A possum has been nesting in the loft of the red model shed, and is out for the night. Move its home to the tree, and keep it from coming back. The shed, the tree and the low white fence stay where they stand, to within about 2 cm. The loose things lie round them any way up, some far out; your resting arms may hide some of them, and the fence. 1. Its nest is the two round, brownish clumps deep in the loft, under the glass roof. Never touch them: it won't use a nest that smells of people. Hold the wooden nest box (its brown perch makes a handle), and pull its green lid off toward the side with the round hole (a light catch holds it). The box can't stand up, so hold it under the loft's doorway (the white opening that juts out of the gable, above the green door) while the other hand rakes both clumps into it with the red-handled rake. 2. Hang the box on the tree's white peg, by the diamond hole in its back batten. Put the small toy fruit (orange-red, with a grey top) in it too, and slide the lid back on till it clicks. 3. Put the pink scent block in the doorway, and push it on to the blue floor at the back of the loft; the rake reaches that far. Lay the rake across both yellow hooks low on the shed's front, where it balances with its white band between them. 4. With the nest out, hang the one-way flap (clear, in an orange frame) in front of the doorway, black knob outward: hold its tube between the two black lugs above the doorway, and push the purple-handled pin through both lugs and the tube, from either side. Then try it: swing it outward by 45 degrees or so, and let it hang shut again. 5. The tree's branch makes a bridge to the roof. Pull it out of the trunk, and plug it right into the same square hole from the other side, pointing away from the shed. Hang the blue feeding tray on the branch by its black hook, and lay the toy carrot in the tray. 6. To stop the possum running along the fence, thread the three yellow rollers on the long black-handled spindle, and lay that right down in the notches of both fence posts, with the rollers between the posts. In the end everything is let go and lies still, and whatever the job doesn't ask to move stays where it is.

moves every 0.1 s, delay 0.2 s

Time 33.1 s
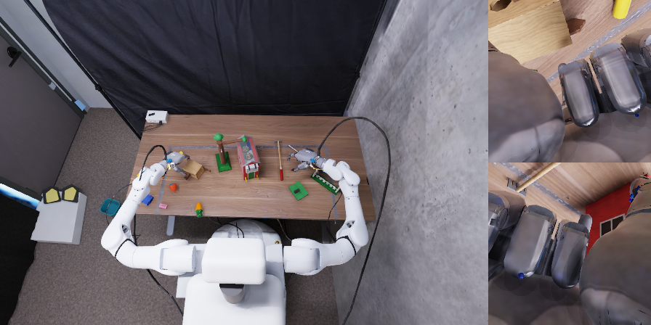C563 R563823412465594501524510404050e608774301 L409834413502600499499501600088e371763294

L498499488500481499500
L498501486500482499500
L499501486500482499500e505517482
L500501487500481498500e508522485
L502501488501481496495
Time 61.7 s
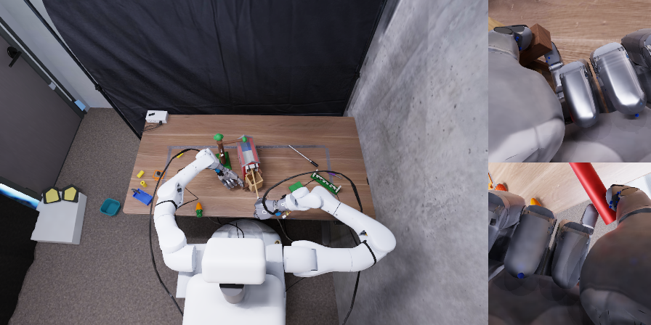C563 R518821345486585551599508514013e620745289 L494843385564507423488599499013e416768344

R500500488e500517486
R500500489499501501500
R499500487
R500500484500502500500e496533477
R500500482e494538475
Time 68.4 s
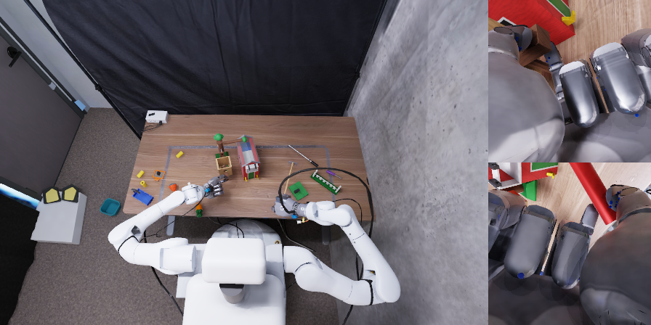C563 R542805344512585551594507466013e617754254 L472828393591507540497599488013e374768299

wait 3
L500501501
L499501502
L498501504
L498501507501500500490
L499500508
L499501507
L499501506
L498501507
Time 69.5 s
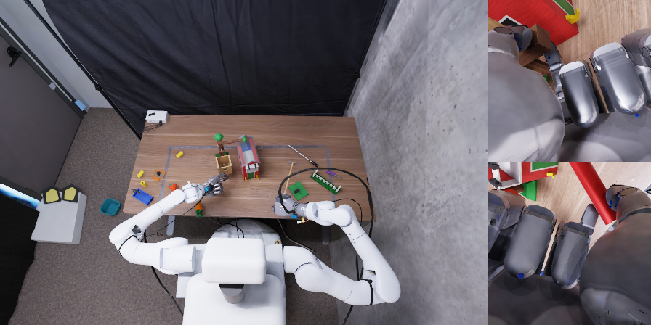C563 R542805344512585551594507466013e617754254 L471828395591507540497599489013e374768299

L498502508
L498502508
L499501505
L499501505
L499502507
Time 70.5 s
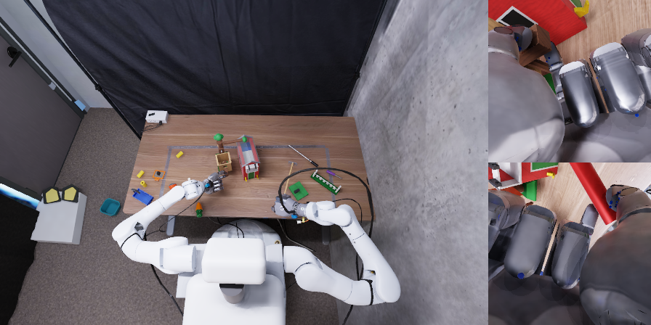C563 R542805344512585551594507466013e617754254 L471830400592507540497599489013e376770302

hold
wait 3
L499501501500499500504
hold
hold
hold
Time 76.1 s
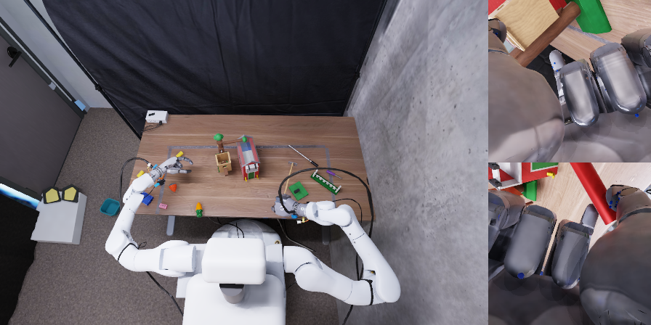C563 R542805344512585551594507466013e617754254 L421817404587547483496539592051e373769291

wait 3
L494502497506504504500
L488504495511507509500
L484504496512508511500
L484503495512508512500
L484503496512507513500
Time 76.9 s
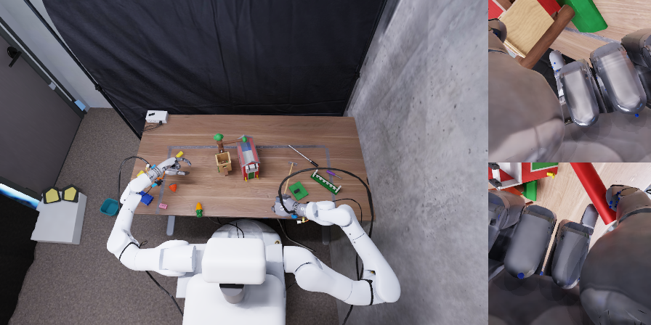C563 R542805344512585551594507466013e617754254 L418818402581556483500529596051e374770293

L484503496511507514500
L484503496511507514500
L484502496511507514500
L484502495510507515500
L485501495509506516500
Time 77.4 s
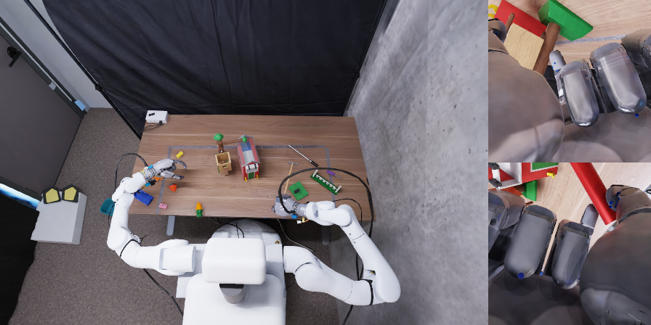C563 R542805344512585551594507466013e617754254 L410822398561578486510511599051e374769296

L486501494508505516500
L488503491508506516500
L488506489507505517500
L489505489506505517500e494491479
L490507487505504518500e495494476
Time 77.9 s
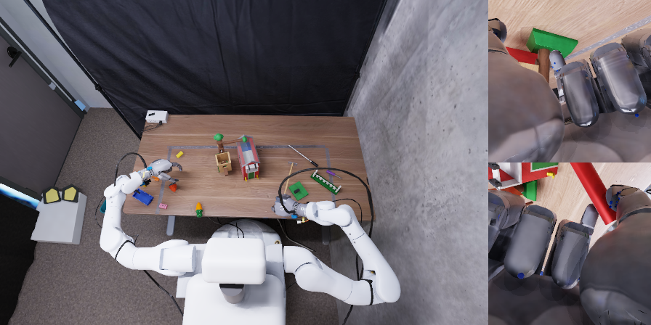C563 R542805344512585551594507466013e617754254 L403824396535594494519499598051e370763293

L492507488506503517500
L492508485505503518500
L492510483504503519500
L494512481504503519500e504517467
L495513480505502518500e507527465
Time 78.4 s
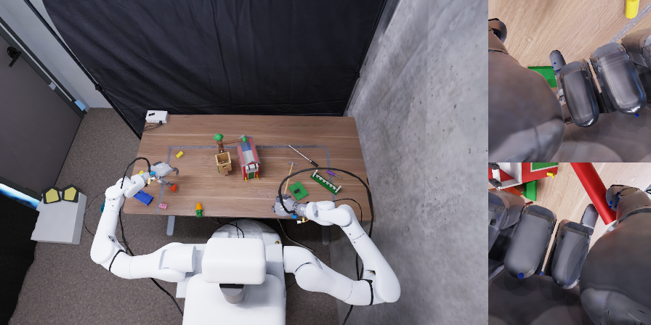C563 R542805344512585551594507466013e617754254 L396827391502600504526496597051e368758281

L497511482507501515500
L496509482506501516500
L496514478505500517505
L497515477505499517505
L499518474505499517500
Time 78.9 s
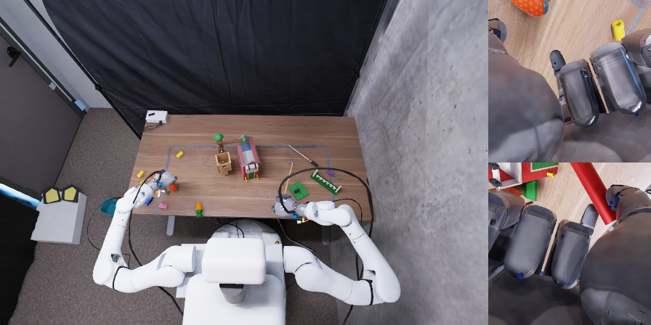C563 R542805344512585551594507466013e617754254 L391834383468594514530496595052e370765265

L499519473505499517500
L501521470505498516500
L502523468505498516500
L503523469504498514500
L504521473503499511500
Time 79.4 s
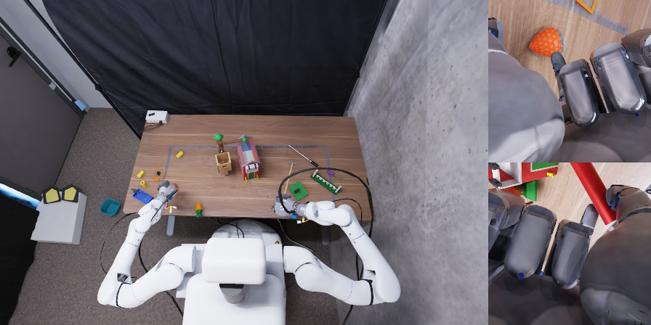C563 R542805344512585551594507466013e617754254 L386841372437575523528495596055e376770249

L504518478502499509500
L505512486500499504500
L504510489500499503500
L500507491502499505500
L502510489501499505500
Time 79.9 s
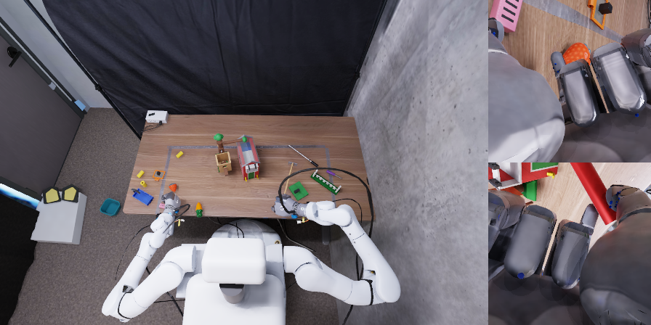C563 R542805344512585551594507466013e617754254 L385848363424561525527494596055e381771239

L502509490501500504500
L502507491501500503500
L501508491501499503500
L501508491501499503500
L501507492500499502500
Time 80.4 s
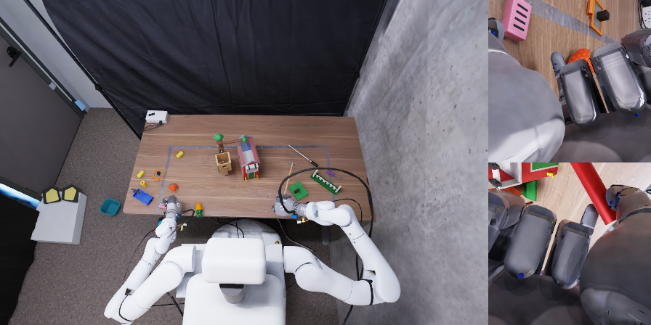C563 R542805344512585551594507466013e617754254 L384851360419552526527493596055e384772236

L501505495
L501502498
hold
hold
hold
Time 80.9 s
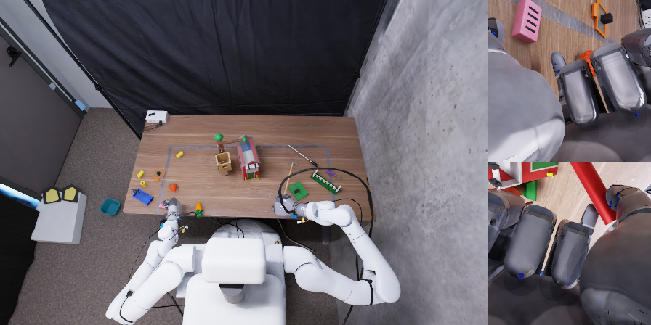C563 R542805344512585551594507466013e617754254 L384853358417550526526494596055e385773235

L499503501500500500488
L497505502500500500488
L494510506500499500489
L493511508501498500495
L495509507
L496508506
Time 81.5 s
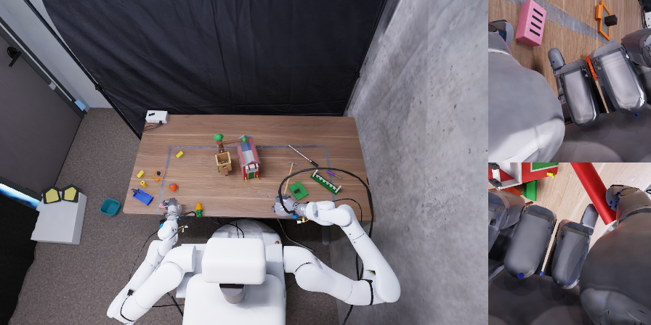C563 R542805344512585551594507466013e617754254 L383855359417550524525494597040e385775237

L496507506500499500500
L496506506
L497506505
L498504503
L498504503
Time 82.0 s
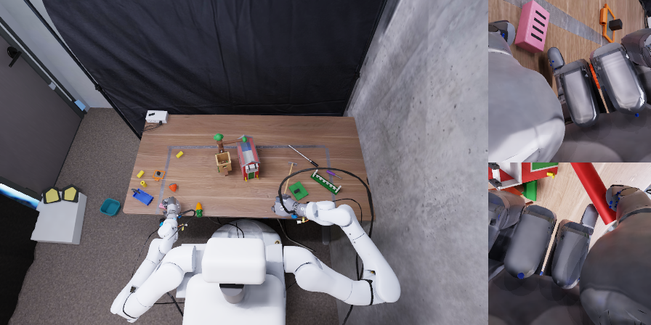C563 R542805344512585551594507466013e617754254 L380859361416550523523493597039e386778239

L497504504
L497505504
L498503503
hold
L500501500500500500462
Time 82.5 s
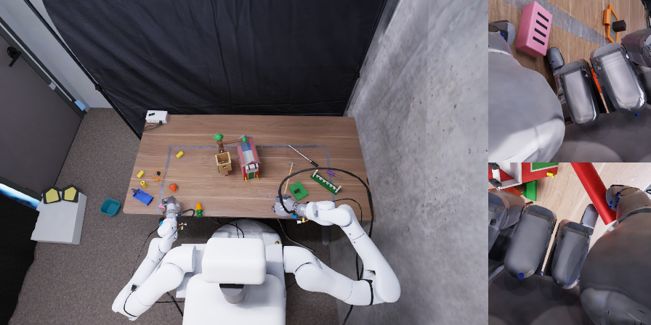C563 R542805344512585551594507466013e617754254 L379861363416550523523493597039e386779241

L500501499500500500462
L501501500500500500483
L501501500500500500483
L501501500500500500483
L500501499
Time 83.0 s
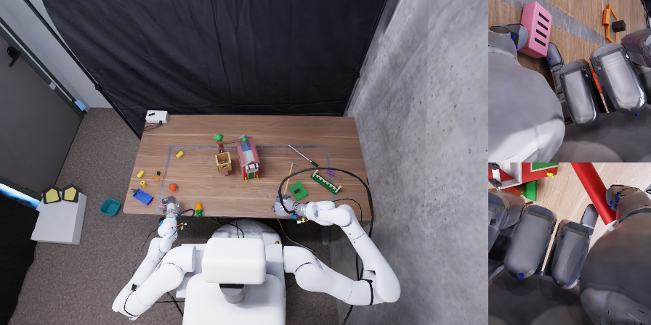C563 R542805344512585551594507466013e617754254 L379861363416550523523493597020e386779241

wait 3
L500494500
L500488500
L504477502
L507468505500502500490
L519471509500505498490
L526478513500507497490
L528485512500507496490
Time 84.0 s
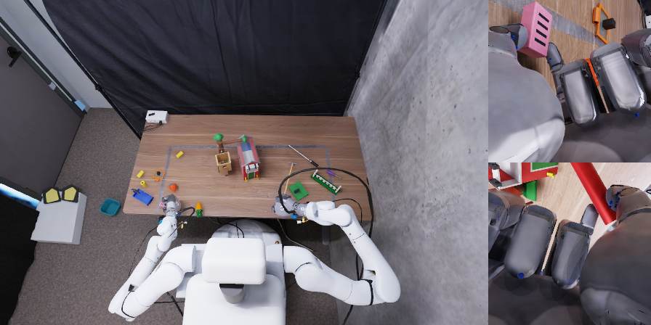C563 R542805344512585551594507466013e617754254 L382854363418551524524494597020e384776240

L528485514500508496490
L531485516500508496490
L533484517501508496490
L521488512501505498490
L522490511500506498490
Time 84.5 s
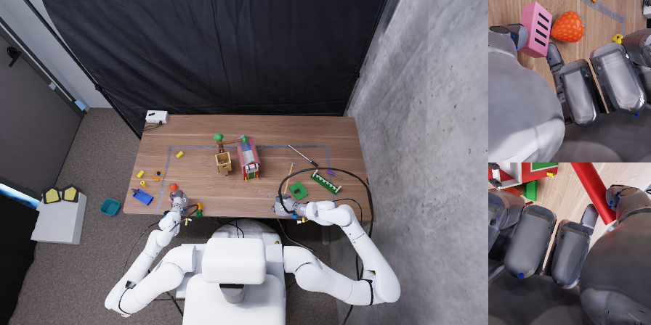C563 R542805344512585551594507466013e617754254 L397848368425558532535494593020e381774244

L528490512500507496490
L534486516500508495490
L521489511501505497490
L521488512501506498490
L529489512500507497490
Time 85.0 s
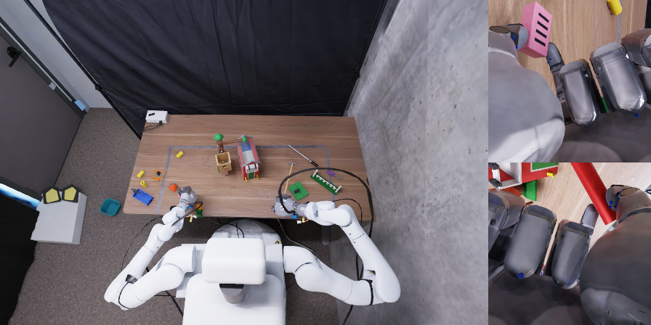C563 R542805344512585551594507466013e617754254 L410844372433564539544492589020e379775250

L535486516500509496490
L521489512501505497490
L520488512501505498490
L529489511500507497490
L535486514501509496490
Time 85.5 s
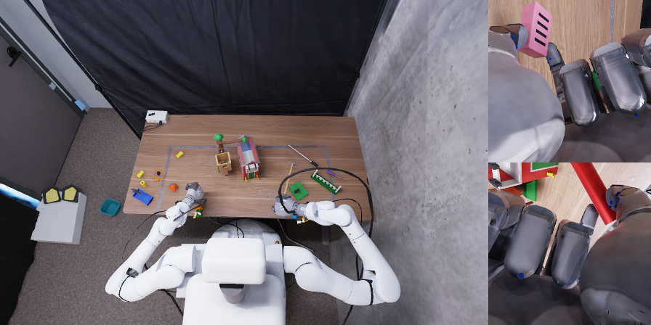C563 R542805344512585551594507466013e617754254 L422841377441568544552490585020e378777257

L535485514501509496490
L535484512501509497490
L535484511501509497490
L535484509502509497490
L535484508502509498490
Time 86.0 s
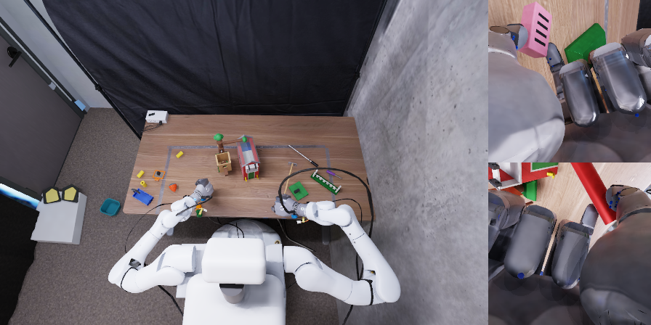C563 R542805344512585551594507466013e617754254 L438836381453572551563487577020e377779266

L536485506502508498490
L535484505502508498490
L537484502502509498490
L535484502502509498490
L536484500502509499490
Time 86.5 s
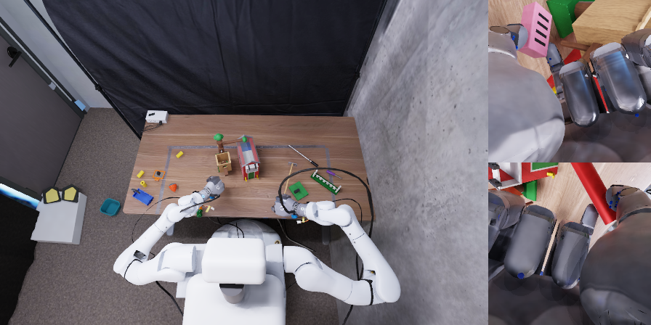C563 R542805344512585551594507466013e617754254 L455831382464573557573484567020e379782276

L536483500503509499490
L537483498503509499490
L536484497503509500490
L536483496504509500490
L536482495504509499490
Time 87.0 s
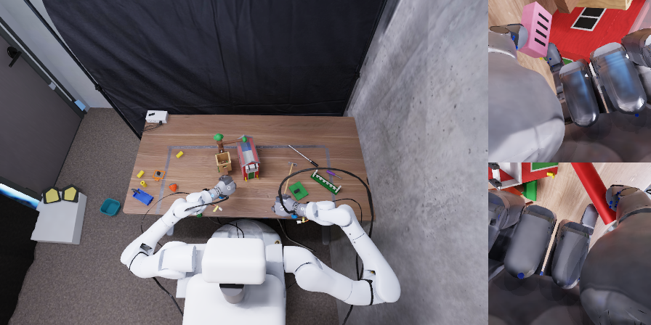C563 R542805344512585551594507466013e617754254 L473825381474573564582481555020e382786284

L523488497502506499490
L522489497502506500490
L528487496503507501490
L536484494504509500490
L523488497503505499490e506502515
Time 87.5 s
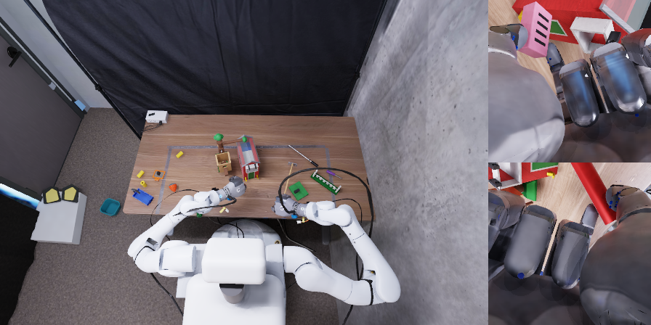C563 R542805344512585551594507466013e617754254 L486820378482570569588480543020e387789292

L523491501504505501490
L529493504505508504490
L527493502504507503490
L520499513506505505490
L517506519507504507490
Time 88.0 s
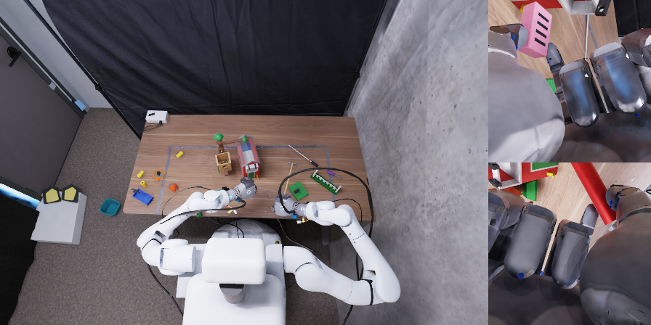C563 R542805344512585551594507466013e617754254 L500816377489566574593480531020e394792301

L515506516506504506490
L511504513505503506490
L507505513504502505490
L505504513504502504490
L504504510503501504490
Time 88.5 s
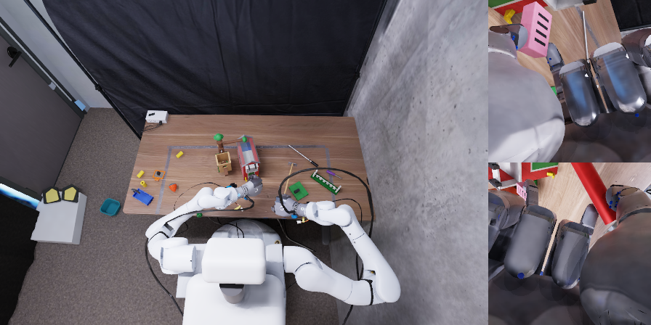C563 R542805344512585551594507466013e617754254 L507820384487557581596487524020e401793309

L503503508503501503490
L503502507503501502490
L502502507502500502490
L503502506502500502490
L503502507502501503490
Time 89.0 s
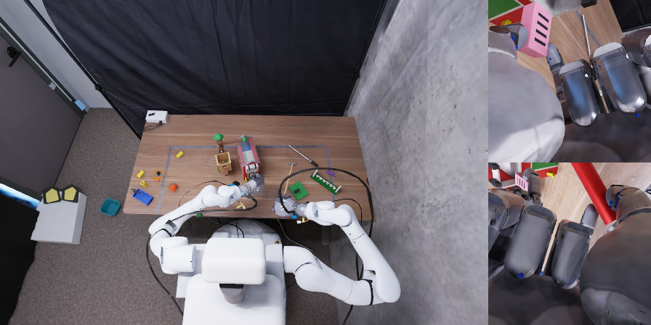C563 R542805344512585551594507466013e617754254 L508822388486552584597491522020e404793313

L501501504
L500498503
L500498502
L500498501
L500498501
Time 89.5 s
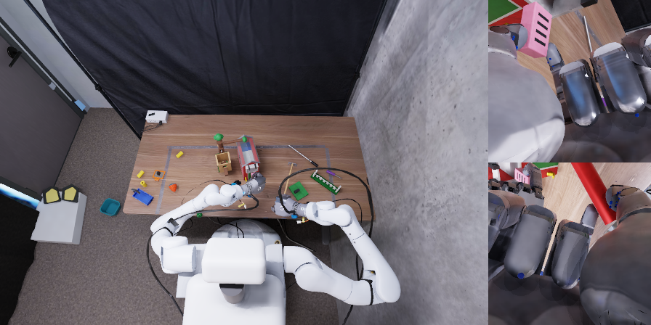C563 R542805344512585551594507466013e617754254 L509823390485550585598494521020e405793315

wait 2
L500499502
L499499504
L498500508
L496500512
L495500514
L495500515
L496500514
L496500513
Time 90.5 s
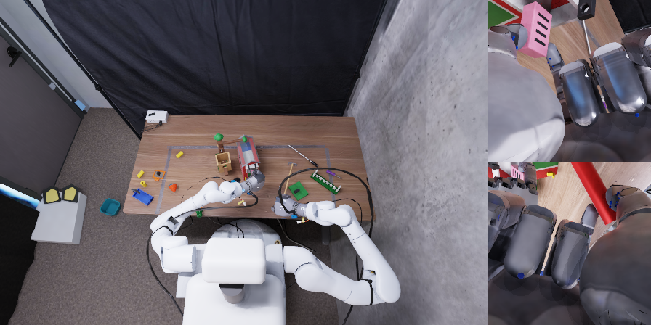C563 R542805344512585551594507466013e617754254 L509823394486550585598494520020e405792317

L497499509
L498499508
L498500508
L497500509
L498501507
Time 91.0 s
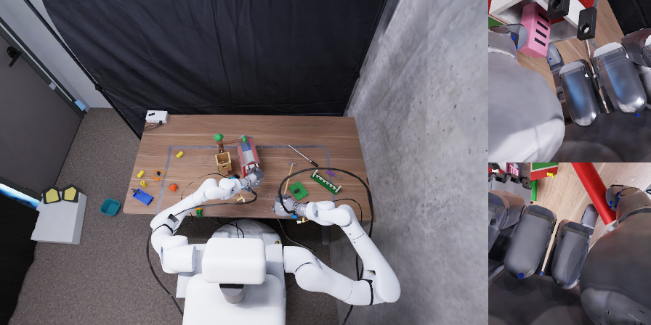C563 R542805344512585551594507466013e617754254 L508823398485550585598494520020e405791318

L498503505
L499502502
hold
hold
hold
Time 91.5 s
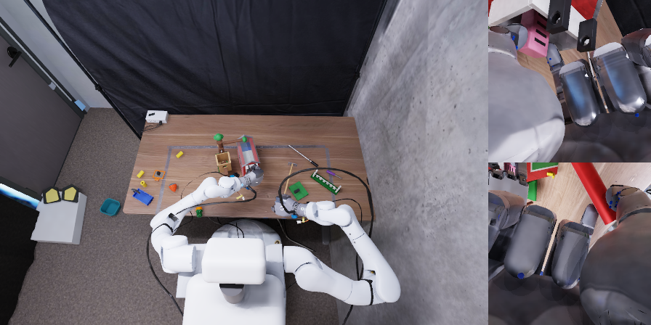C563 R542805344512585551594507466013e617754254 L507824400485550585598494521020e405790319

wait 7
L500501500500500499509
hold
hold
hold
hold
L500499501500500500514
L500499500500500500513
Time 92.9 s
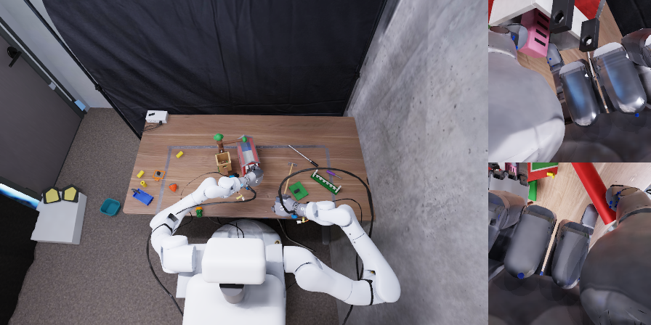C563 R542805344512585551594507466013e617754254 L507824400485550585598493521020e405790319

L500500500500500500505
hold
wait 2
L501499498
L501499496
L503499488
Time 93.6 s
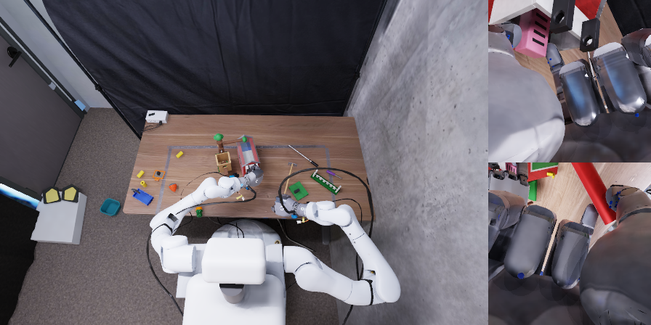C563 R542805344512585551594507466013e617754254 L507824400485550585598493521028e405790318

L504499482
R494501498501499500500 L504498475500500499512
R488502496502498500500 L501496471499500499512
R477504491503497501500 L486498476496498496509
R469505488504496502500 L470499486495496494505
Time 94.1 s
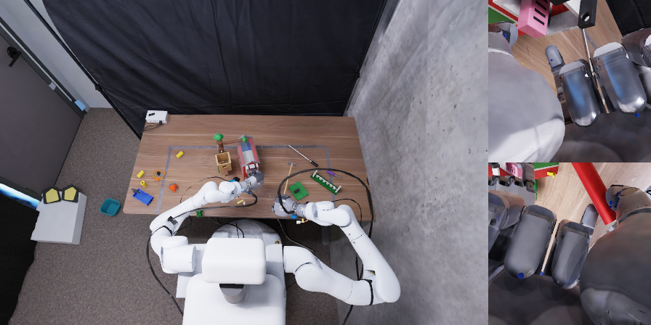C563 R541806344512585552594507467013e617755254 L508823393485550585597493521036e404792315

R471505488503496502500 L468502494496495496500
R471505488502496502500 L468502496495496496500
R470506489503495502500 L466502496494496494500
R468507486504495502500 L458501500495495494500
R478504489502497502500 L472502499497496497500
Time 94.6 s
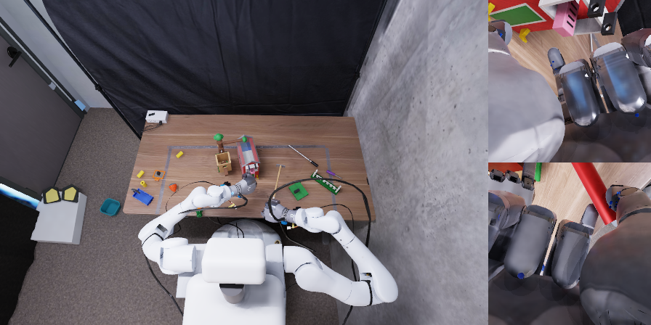C563 R528808340507581558596511473013e617757253 L496822387486559580595486527043e393789306

R481507489500495501500 L472502500497497498500
R481512491500493500500 L469500499495498497500
R476514487500491500500 L459500503496497497500
R484508490499494500500 L472500503498498499500
R488510490498493499500 L472501503498499500505e484478493
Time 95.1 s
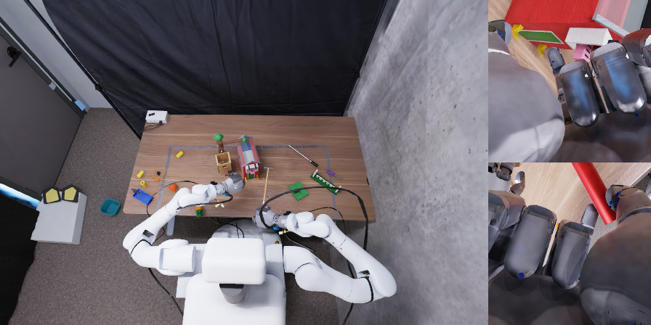C563 R517813335501579561598512482013e617758257 L481822386488566574593481533043e382781297

R488515491499490498500e503499523 L468498503497501499505
R486519489498489498500e502499529 L458498508497500500500
R490512492498493499500 L471499506
R496504498 L472499506
L469498505498501500500
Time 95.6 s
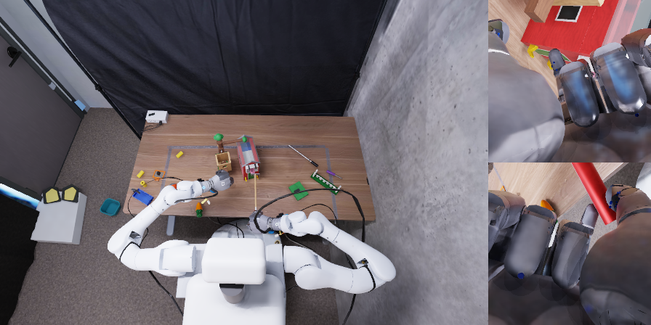C563 R511819330494581558599510497013e618757267 L467821388489569571592480533047e373770293

Re496515496 L460498509498501501500e493486494
Re495518494 L472499507e499499495
R499499502 L474500508500500501500
L471499509500502501500
L461500512501501503500
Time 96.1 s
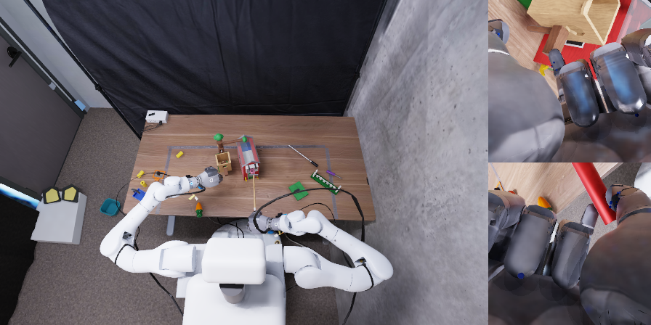C563 R510820330493581558600510498013e618760268 L453820391490571570593481532047e370764290

Re496513495 L475500508e501505497
Re495515495 L477502509502500503500e503511496
L474501512503502502500
L466501516504501503500
L478501510503500502500
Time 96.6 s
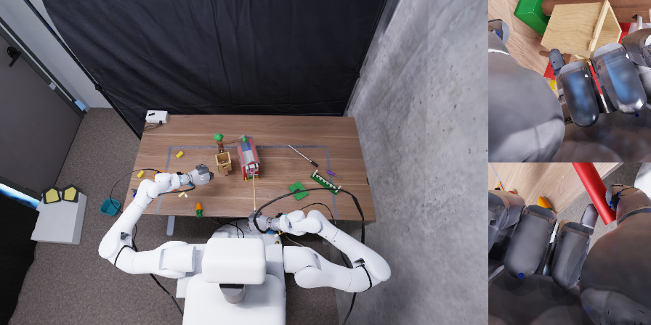C563 R510820330493581558600510498013e617763267 L440820396490568572595485528047e370763289

L479502511504501503505e502508497
L473504515506502504505e503510498
Re497508497 L471504517507501504500
Re497508497 L480502512505500503500
L484504508503500502500
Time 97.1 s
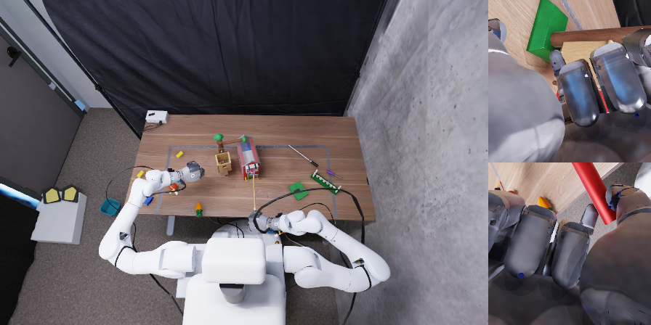C563 R510820330493581558600510498013e617763267 L426821404488560579596488524051e370763288

L484504508503501502500
L484504508503501503500e503508501
L487503507503501502500e504510501
L492500507502500500500
L493499506502500501500
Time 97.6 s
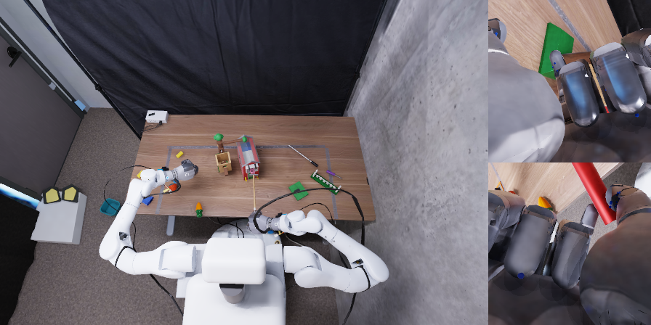C563 R510820330493581558600510498013e616765267 L418822408486554583597492522051e370764288

L494500505
L494502504502501501500
L493501504
L494501503501500501500
L496501502e502505500
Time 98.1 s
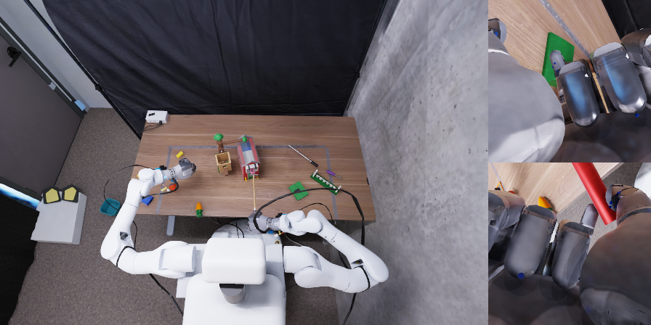C563 R510820330493581558600510498013e616765267 L414822411486551585598493521051e371766288

L498501501e502505500
hold
hold
hold
hold
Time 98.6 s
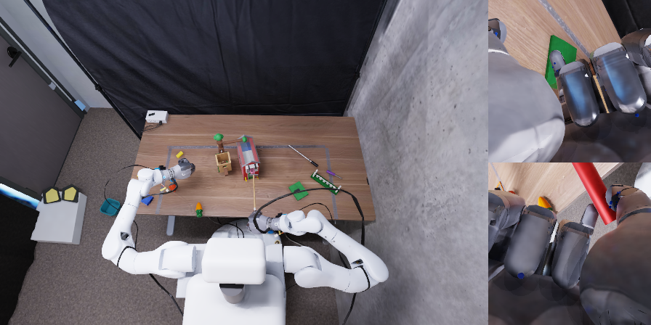C563 R510820330493581558600510498013e616765267 L413823411485550585598493521051e371767288

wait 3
R500500501501500500500
R500500502
R499500501501500501500
R499500502
R499500503
R499500505
R499500509501501500500
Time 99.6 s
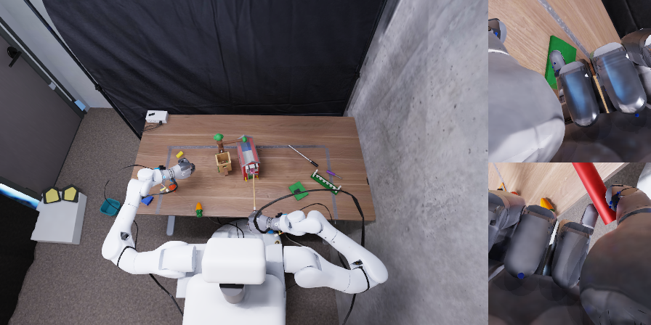C563 R510820331493580559599510498013e616766266 L413823411485550585598493521051e371767289

R499500510
R499500510
R498501510
R498501510e498507513
R497500508e497510511
